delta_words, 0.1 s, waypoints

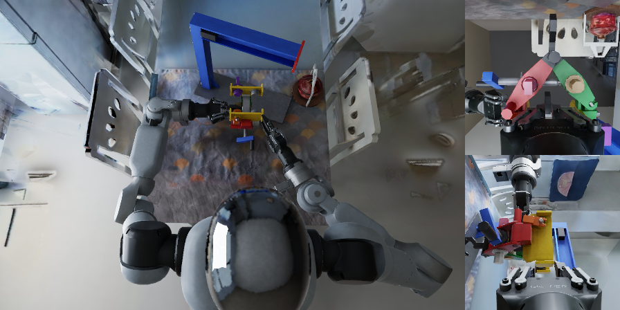R 93 926 424, -49 0 87, 0 -100 0, 32. L 29 974 483, 100 -5 -2, 2 0 100, 11. Camera 1217, -1 95 31, 100 1 0

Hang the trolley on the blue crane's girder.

R right 1 up 1 tipaway 0 close 32 L down 1 tipaway 0 open 7
